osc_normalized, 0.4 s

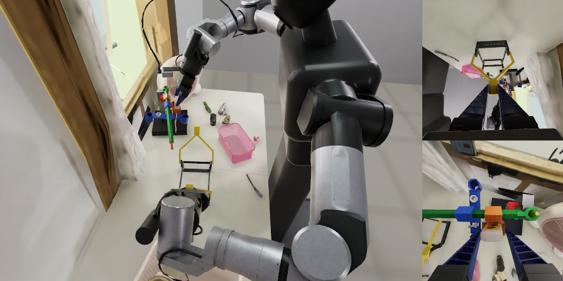R 465 -206 196, 46 15 -87, 33 -95 1, 57. L 325 229 180, 7 -73 -68, 100 9 1, 22. Camera 215 637 828, 8 -70 -71, -99 -12 1

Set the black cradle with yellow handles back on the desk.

[0.000, 0.000, 0.000, 0.000, 0.000, 0.000, -0.13, -0.004, 0.055, -0.025, -0.013, 0.008, -0.002, 0.59]
